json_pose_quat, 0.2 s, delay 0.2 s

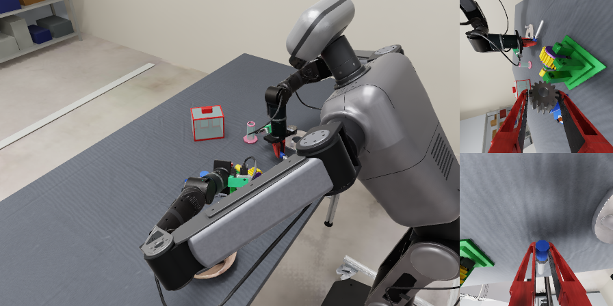R 287 -205 39, -18 7 -98, -37 -93 0, 19. L 321 98 146, 16 -86 -49, -22 45 -86, 42. Camera -140 808 906, 42 -66 -63, -84 -54 0
{"right": {"position": [0.287, -0.205, 0.039], "rotation": [0.017, -0.977, 0.189, 0.095], "gripper": 0.019}, "left": {"position": [0.321, 0.098, 0.146], "rotation": [0.013, -0.138, 0.851, -0.506], "gripper": 0.042}}

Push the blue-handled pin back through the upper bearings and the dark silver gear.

{"right": {"position": [0.286, -0.205, 0.038], "gripper": 0.000}, "left": {"position": [0.315, 0.091, 0.151], "rotation": [0.021, -0.109, 0.857, -0.503], "gripper": 0.000}}
